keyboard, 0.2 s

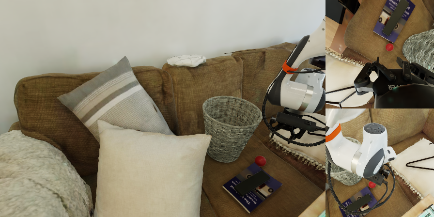R 570 627 701, 0 100 0, -87 0 49, 68. Camera 842, 2 56 83, 100 -3 0

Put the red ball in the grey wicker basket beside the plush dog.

> a3 f8 i1 q1 l1
